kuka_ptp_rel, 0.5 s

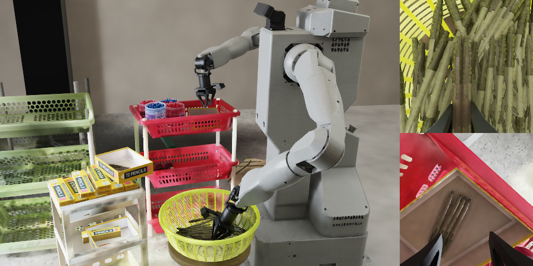R joints -62 -93 75 132 1 12 80, 328 -345 678, -12 11 -99, 64 77 1, 48. L joints 32 70 -89 -108 92 6 -36, 380 329 330, 46 -2 -89, -4 -100 1, 17. Camera 588 1736 1286, -10 -93 -34, -99 11 0

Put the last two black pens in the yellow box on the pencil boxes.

R: GRIP(48.6)
L: PTP_REL {A1 -0.02, A2 0.91, A3 0.11, A4 -1.37, A5 0.10, A6 0.05, A7 -0.55}
L: GRIP(13.4)
